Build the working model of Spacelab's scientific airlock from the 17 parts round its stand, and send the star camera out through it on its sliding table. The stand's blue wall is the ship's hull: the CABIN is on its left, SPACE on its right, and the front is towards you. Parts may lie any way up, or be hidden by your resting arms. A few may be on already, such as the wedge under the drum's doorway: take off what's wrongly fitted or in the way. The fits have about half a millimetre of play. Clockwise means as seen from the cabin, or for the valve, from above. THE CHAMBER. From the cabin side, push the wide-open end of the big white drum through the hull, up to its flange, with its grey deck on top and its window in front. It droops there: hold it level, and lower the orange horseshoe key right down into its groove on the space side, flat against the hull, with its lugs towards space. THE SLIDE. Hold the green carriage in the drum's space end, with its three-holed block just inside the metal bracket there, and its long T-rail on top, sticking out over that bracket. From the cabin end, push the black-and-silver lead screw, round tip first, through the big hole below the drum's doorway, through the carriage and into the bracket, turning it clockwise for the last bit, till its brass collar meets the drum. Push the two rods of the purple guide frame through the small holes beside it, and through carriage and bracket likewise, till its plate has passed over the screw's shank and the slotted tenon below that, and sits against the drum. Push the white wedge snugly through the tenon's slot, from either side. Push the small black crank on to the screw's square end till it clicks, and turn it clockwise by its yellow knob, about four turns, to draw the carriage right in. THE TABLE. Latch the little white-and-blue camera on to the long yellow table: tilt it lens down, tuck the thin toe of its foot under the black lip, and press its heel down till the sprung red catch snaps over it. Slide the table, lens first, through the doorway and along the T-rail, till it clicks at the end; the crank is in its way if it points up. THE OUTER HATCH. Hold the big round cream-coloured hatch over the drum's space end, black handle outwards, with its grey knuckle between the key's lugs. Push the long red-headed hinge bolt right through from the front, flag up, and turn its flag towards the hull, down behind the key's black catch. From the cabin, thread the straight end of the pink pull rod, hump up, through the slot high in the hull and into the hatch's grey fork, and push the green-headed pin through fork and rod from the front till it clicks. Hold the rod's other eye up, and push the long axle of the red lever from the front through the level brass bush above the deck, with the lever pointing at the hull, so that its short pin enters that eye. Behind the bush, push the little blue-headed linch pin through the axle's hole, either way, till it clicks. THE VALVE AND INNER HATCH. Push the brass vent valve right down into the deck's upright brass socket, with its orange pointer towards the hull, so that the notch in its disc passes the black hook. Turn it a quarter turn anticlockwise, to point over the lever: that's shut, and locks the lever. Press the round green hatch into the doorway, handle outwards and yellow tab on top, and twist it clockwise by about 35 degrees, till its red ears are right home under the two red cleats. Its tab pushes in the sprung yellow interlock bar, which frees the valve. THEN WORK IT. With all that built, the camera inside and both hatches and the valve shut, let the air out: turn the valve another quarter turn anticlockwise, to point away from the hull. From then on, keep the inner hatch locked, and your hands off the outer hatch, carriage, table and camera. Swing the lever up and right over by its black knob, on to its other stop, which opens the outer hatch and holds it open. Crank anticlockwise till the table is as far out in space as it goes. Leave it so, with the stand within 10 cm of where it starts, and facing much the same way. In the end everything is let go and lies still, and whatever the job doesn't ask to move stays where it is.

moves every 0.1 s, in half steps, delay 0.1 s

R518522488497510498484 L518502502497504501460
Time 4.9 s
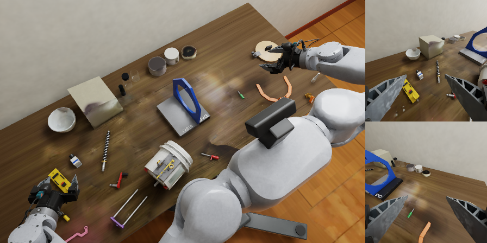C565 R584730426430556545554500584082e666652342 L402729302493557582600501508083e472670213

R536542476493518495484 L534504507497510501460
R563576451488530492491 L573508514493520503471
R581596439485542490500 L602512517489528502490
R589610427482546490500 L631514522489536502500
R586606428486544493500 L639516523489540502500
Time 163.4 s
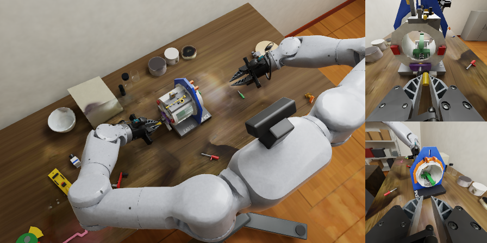C565 R550741401415546474471500596016e645661375 L479762363567555550559500419012e448676275

L499542502
L491540513
L481528524
L477518530
L476502532
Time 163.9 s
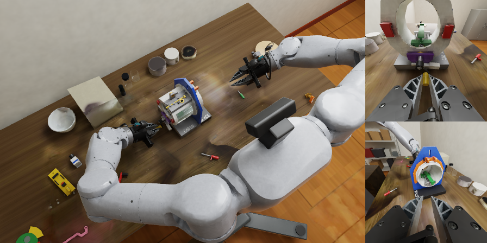C565 R550741401415546474471500596016e645661375 L476770366568555549559500419012e450681280

L477490533
L481476528
L483464525
L492458512
L500456500
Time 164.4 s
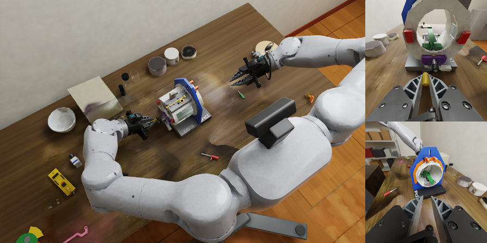C565 R550741401415546474471500596016e645661375 L472764372567555549559500419012e451680283

L510462485
L517468475e483466469
L523484467e487472469
L525496464
L523514467
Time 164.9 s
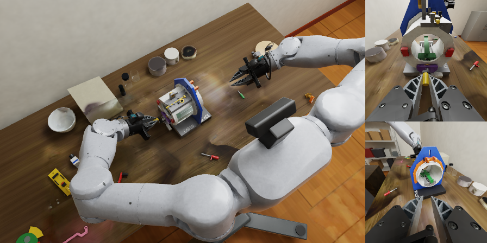C565 R550741401415546474471500596016e645661375 L476758367567555550559500419012e448674277

L520524470
L512520482
L508524488
L502524497
L502528497
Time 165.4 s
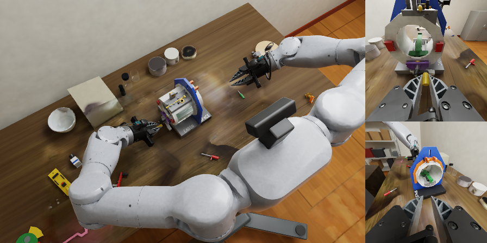C565 R550741401415546474471500596016e645661375 L479763363567555549559500419012e448675275

L501518498
L499514502
L495512504
L494512505
L495510507
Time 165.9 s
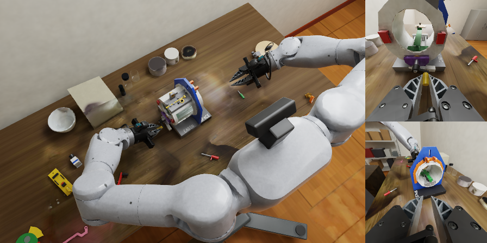C565 R550741401415546474471500596016e645661375 L478767363567555549559500419012e449677277

L495510507
L495510507
L497506505
L498502503
hold
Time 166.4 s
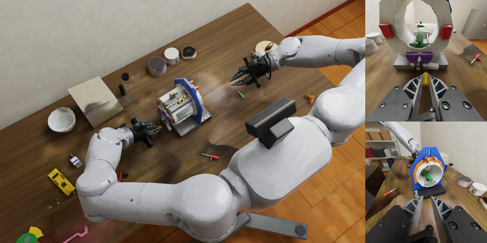C565 R550741401415546474471500596016e645661375 L478769364567555549559500419012e450679279

hold
hold
L498502503501500498490
L495506507
L493508510
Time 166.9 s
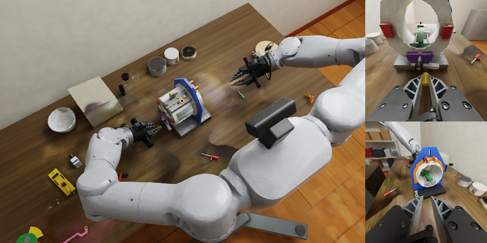C565 R550741401415546474471500596016e645661375 L477770365568555549559500419012e450679280

L493504510
L493502510
L493502510
L492500512
L492500512
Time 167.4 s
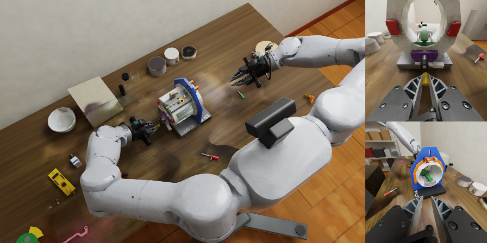C565 R550741401415546474471500596016e645661375 L475770367568555549559500419012e451681283

L492498512
L495498507
L495496507
L494494508
L492494512
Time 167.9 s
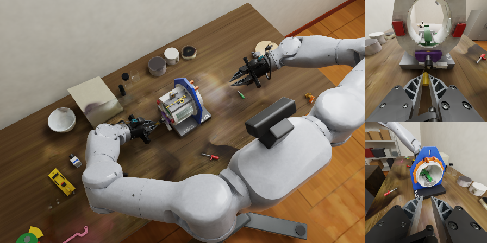C565 R550741401415546474471500596016e645661375 L474770369568555549559500419012e452681284

L492492512
L493490510
L493490510
L495492507
L494488508
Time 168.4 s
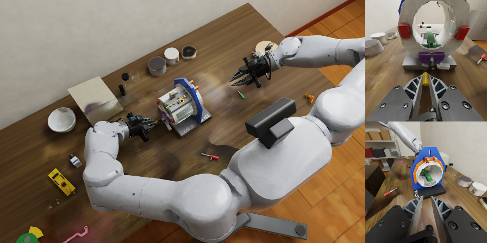C565 R550741401415546474471500596016e645661375 L473769370568555549559499419011e452681286

L493484510
L493482510
L493480510
L494476513
L500500500500500500490
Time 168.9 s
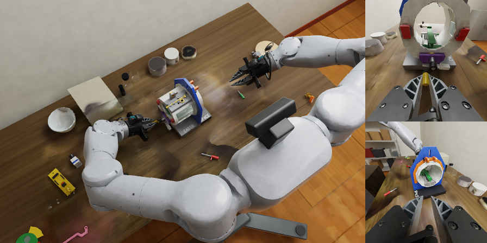C565 R550741401415546474471500596016e645661375 L473768370568556548559498419011e452681286

L500500500
hold
L499496502
L499496502
L499496502500500500514
L499496502500500500513
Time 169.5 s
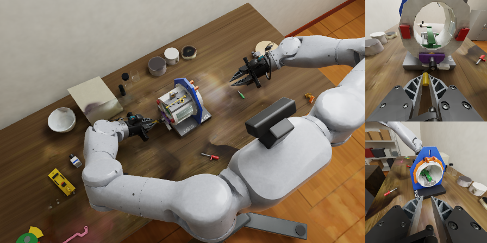C565 R550741401415546474471500596016e645661375 L473768370568556548559498419013e452680286

L499498502500500500510
hold
hold
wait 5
L495496497
L490492493
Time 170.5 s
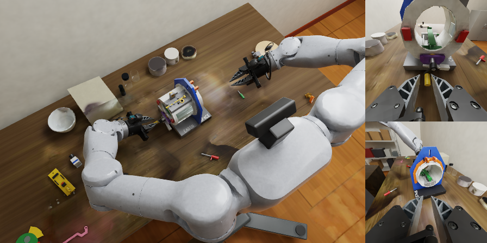C565 R550741401415546474471500596016e645661375 L473768370568556548558498419023e451680285

L477482487
L471476482
L455472474499488502527
L443472466498478503527
L410478448495454504515
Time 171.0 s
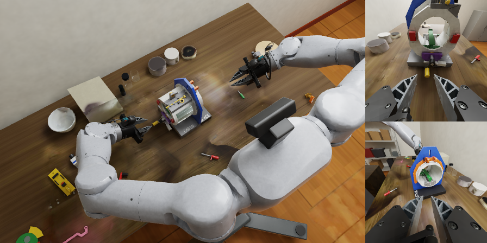C565 R550741401415546474471500596016e645661375 L464762365564557552565498424048e449675275

L384486435492434504500
L375494421491422499500
L378498419492416494500
L386500407490414493500
L394496400487416494500
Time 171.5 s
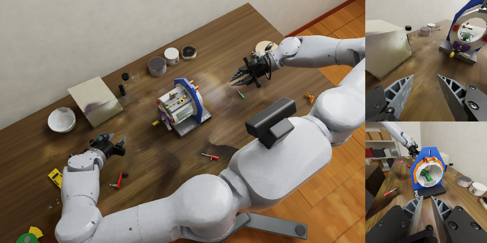C565 R550741401415546474471500596016e645661375 L432761347516563576599493486050e448667250

L392506406487418498500
L387518417487418501500
L388540440488424504500
L386554461488432506500
L416550484491452506500
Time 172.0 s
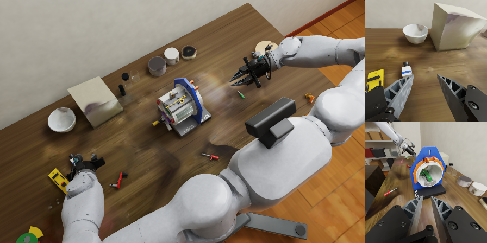C565 R550741401415546474471500596016e645661375 L401769327462570560582497557050e451664241

L443538495494470505500
L473520501498486503500
L492506502
hold
hold
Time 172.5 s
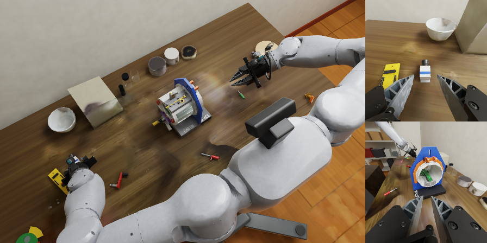C565 R550741401415546474471500596016e645661375 L393773327452571552574500567050e449669247

hold
L499500502500500500493
L498502503500500500493
L495506507500500500495
L494512508
L493514510
L490514510
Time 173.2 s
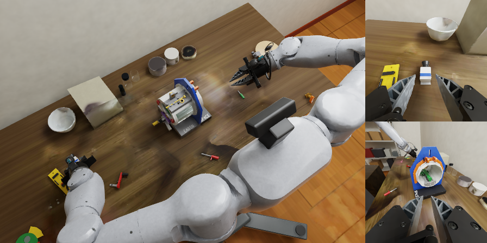C565 R550741401415546474471500596016e645661375 L392775328452571552574500568043e449670250

L490514510
L490514510
L493512510
L493512510
L495508507
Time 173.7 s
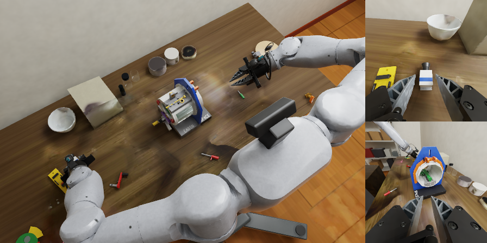C565 R550741401415546474471500596016e645661375 L390778330452571552574500568043e448672253

L497506505
L498504503501502498460
L501502503501502498460
L499500497500500500472
L501500498500500500476
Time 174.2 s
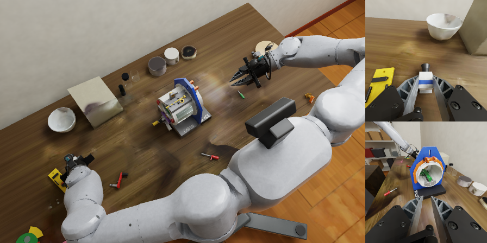C565 R550741401415546474471500596016e645661375 L389779331453571552574500567025e448673255

L502500501500500500476
L500500500500500500476
L500496500
L500492500
L500484500
L499480502
L497486501
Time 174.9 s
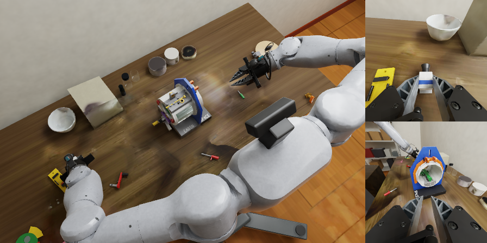C565 R550741401415546474471500596016e645661375 L389777331453571552574500567025e448672254

L497494501
hold
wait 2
L485482483492500490490
L472464464485500480490
L434444433478488475490
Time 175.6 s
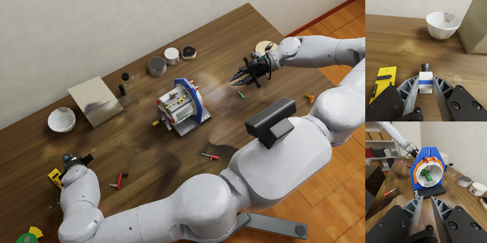C565 R550741401415546474471500596016e645661375 L388774327460578548575498566025e448670253

L416442411470480472490
L429470430478482483490
L453502458487486491490
L488526482493494493490
L495524494
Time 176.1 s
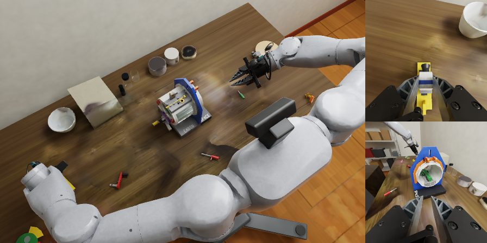C565 R550741401415546474471500596016e645661375 L375770312469591529566499575025e447667254

L501516498
L502508501
hold
hold
hold
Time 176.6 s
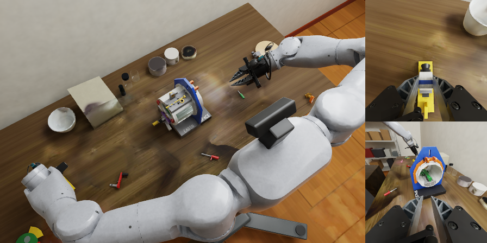C565 R550741401415546474471500596016e645661375 L375772312469591528566499576025e447668256

hold
L501504498
L501506498
L501508498502498501490
L500508500
L503508499
L500506500
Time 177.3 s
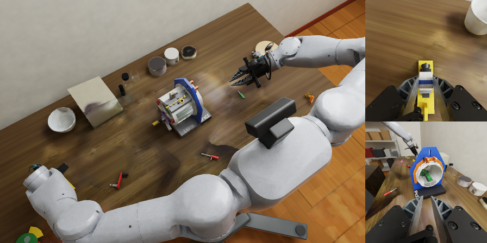C565 R550741401415546474471500596016e645661375 L375774312468590529565499576025e447669256

L500506500
L500506500
L502506501
L500504500
L499502502
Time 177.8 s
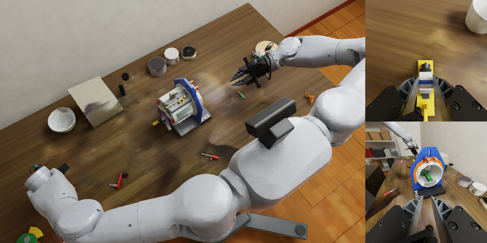C565 R550741401415546474471500596016e645661375 L375775312468590529565499576025e447670257

hold
L499502502502500501490
L499502502503500502490
L499502502502500504490
L499502502502500504490
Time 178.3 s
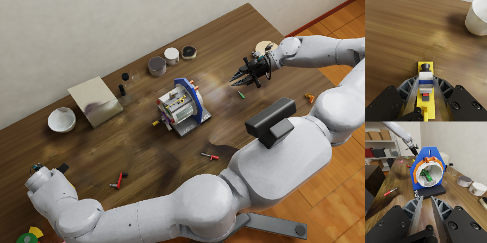C565 R550741401415546474471500596016e645661375 L374775312466589530565499576025e447670257

hold
hold
hold
hold
L503504499505500506490
L503504499513500513490
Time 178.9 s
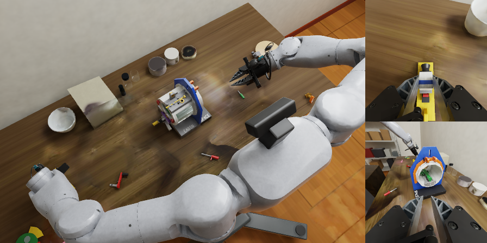C565 R550741401415546474471500596016e645661375 L374775313463587533565499576025e447670256

L503504495514500515490
L505504493513500513490
L505504493511500512490
L505506493511500512490
L503506495511500515490
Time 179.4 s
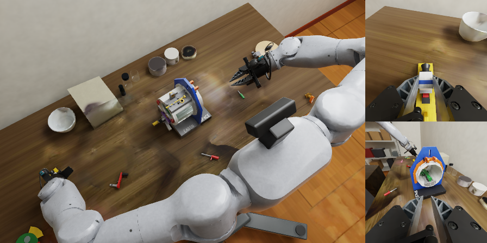C565 R550741401415546474471500596016e645661375 L374775313452576543565498576025e448670250

L505506493513500516490
L507508493506500509490
L506508492
L503506495
L503506495
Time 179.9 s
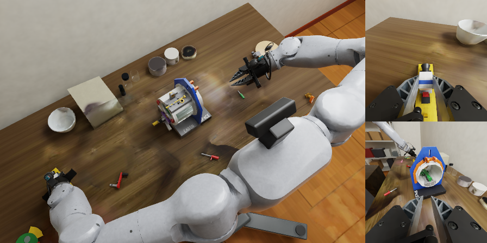C565 R550741401415546474471500596016e645661375 L375776312446570547565499576025e449671249

L503506495
L503506495
L503506495
L503506495
L503506495
L503506495
L502504497
L501502498500500500490
L501502498500500500514
L503502499500500500513
L503502499500500500511
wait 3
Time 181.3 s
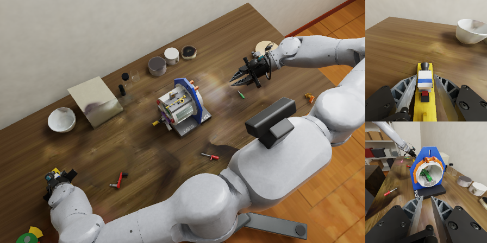C565 R550741401415546474471500596016e645661375 L375776312446570548565499576037e449671248

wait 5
L502494497
L505490493
L513480487
L521474483
L524470480
L524468480
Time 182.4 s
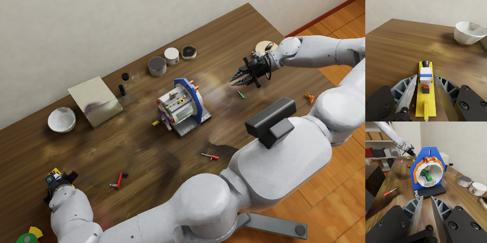C565 R550741401415546474471500596016e645661375 L379771309446570547565499576037e451667242

L533474477503500502496
L543480473507502507500
L554510460520502524500
L556532451529500535500
L554546457515502520500
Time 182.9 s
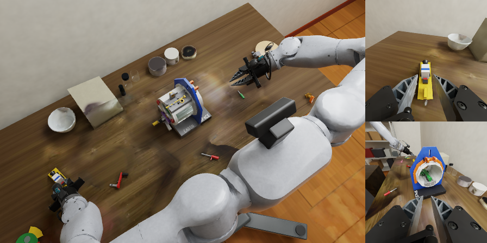C565 R550741401415546474471500596016e645661375 L387767301435550557565498576034e453665236

L533546474510502514500
L509534487516500523500
L516534491506502512500
L513522499
hold
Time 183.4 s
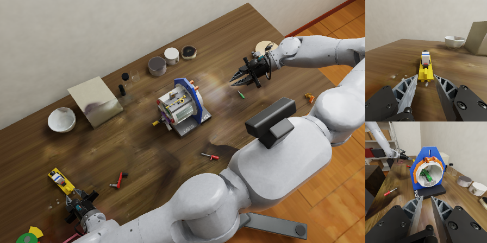C565 R550741401415546474471500596016e645661375 L392775297430538560565500576034e452674242

hold
L502500504
hold
L499502504500502500491
L495504507500502500491
L490506510500500500495
L489506512
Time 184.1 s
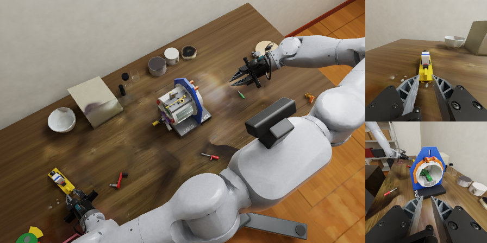C565 R550741401415546474471500596016e645661375 L391775298431539561566500575025e452675243

L488508514
L487508513
L488508514
L488506514
L489506512e506514499
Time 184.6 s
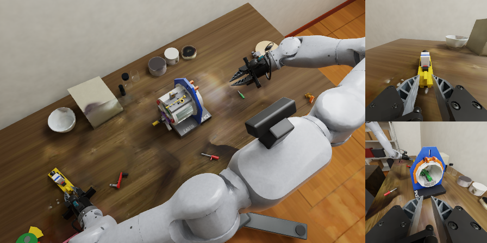C565 R550741401415546474471500596016e645661375 L388777301431539561566500575025e452677245

L492504509e506514495
L494502501500500500474
L498502499500500500474
L500500500500500500488
L500502500500500500493
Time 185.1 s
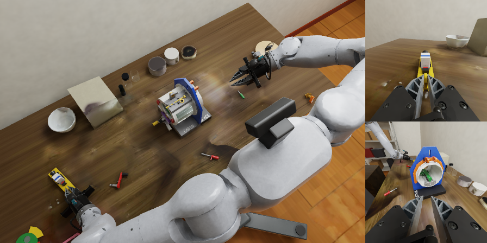C565 R550741401415546474471500596016e645661375 L387778302431538561566500575007e453679244

L500500500500500500493
L502500501500500500493
L502496501
L500492500
L500486500
L497480498
L496484499
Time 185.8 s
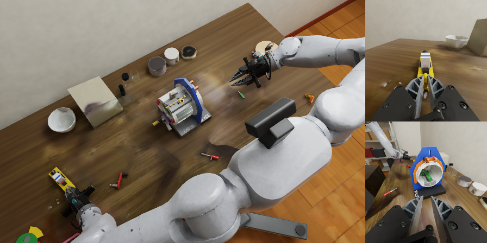C565 R550741401415546474471500596016e645661375 L387776303431539561566499575007e453678244

L496492499
L498496499
hold
L498496499
L497496501
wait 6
L517494514498514499493
L534488528498528499493
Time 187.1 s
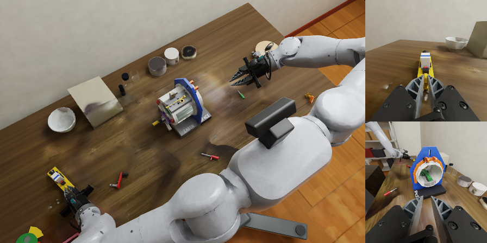C565 R550741401415546474471500596016e645661375 L388774304434539564569500572007e452675242

L566478552496550499493
L592472575493570500493
L601466586494576501493
L600464588498578503493
L605462587499578504493
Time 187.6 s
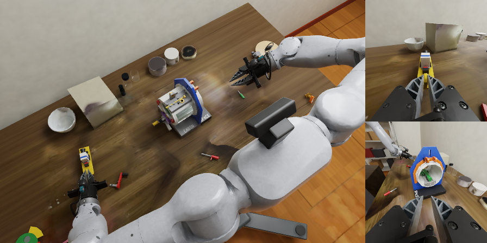C565 R550741401415546474471500596016e645661375 L413768322484543589598502517007e451671242

L604458586498578506493
L606450585499580504493
L605444584501582503493
L604444586502582497493
L603446590504582491493
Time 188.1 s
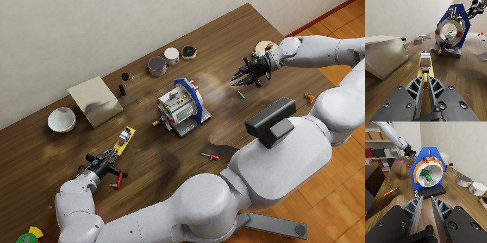C565 R550741401415546474471500596016e645661375 L443757341549544575583503444007e449672253

L585462580504562491493
L571476570506544492493
L553492546502522494493
L539502539
L527504521
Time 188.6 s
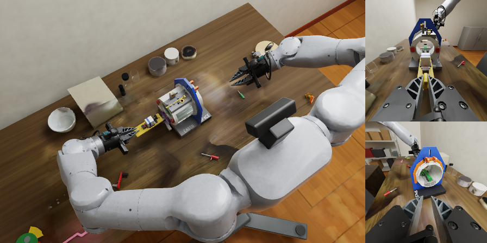C565 R550741401415546474471500596016e645661375 L459752356574539555560501420007e448677272

L523502513
L513500506
L506500502
hold
hold
